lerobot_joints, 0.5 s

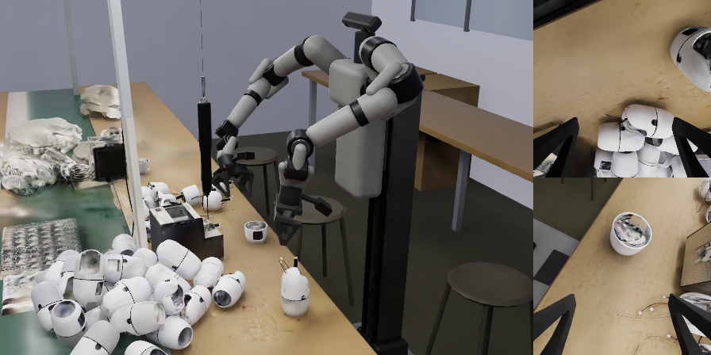R joints -38 62 -64 -98 4 -27 -45, 351 -111 109, -8 72 -68, 89 36 28, 89. L joints -65 71 -78 -101 -98 -51 -4, 368 313 159, 16 -3 -99, 36 93 3, 89. Camera 930 1692 857, -33 -88 -34, -94 35 0
{"right_j1.pos": -37.7, "right_j2.pos": 62.3, "right_j3.pos": -64.1, "right_j4.pos": -97.8, "right_j5.pos": 3.6, "right_j6.pos": -27.3, "right_j7.pos": -45.3, "right_grip.pos": 99, "left_j1.pos": -65.0, "left_j2.pos": 71.1, "left_j3.pos": -78.5, "left_j4.pos": -101.3, "left_j5.pos": -98.0, "left_j6.pos": -51.0, "left_j7.pos": -4.3, "left_grip.pos": 99}

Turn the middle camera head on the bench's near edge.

{"right_j1.pos": -40.0, "right_j2.pos": 64.8, "right_j3.pos": -65.0, "right_j4.pos": -100.3, "right_j5.pos": -2.6, "right_j6.pos": -26.4, "right_j7.pos": -43.5, "right_grip.pos": 100, "left_j1.pos": -65.7, "left_j2.pos": 68.2, "left_j3.pos": -79.6, "left_j4.pos": -104.3, "left_j5.pos": -99.6, "left_j6.pos": -53.1, "left_j7.pos": -5.2, "left_grip.pos": 100}
